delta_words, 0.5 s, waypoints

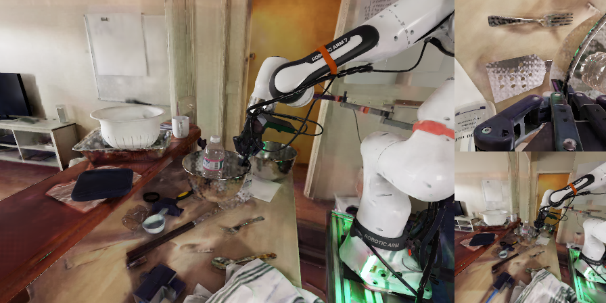R 65 316 675, -26 95 -16, -80 -30 -51, 8. Camera 522, 1 38 92, 100 -4 0

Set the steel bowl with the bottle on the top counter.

R right 3 up 7 away 3 cw 1 tipright 1 close 8
